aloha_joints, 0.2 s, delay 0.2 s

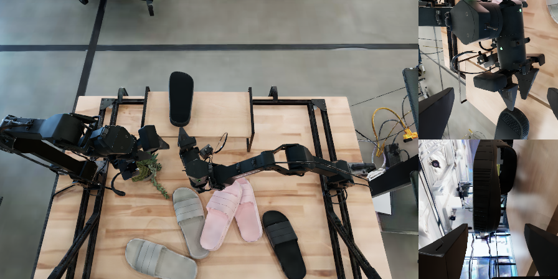R joints 5 141 98 45 75 88, 123 111 190, 94 34 1, 1 2 -100, 45. L joints -12 69 84 -65 -20 77, -5 163 335, 20 -68 -71, -7 71 -70, 79. Camera -303 15 1047, 43 0 -90, 0 -100 0
[-0.208, 1.203, 1.461, -1.134, -0.343, 1.339, 0.99, 0.088, 2.460, 1.704, 0.792, 1.306, 1.536, 0.57]

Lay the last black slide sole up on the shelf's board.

[-0.208, 1.203, 1.461, -1.134, -0.343, 1.339, 1.00, 0.092, 2.342, 1.872, 0.028, 1.287, 1.995, 1.00]
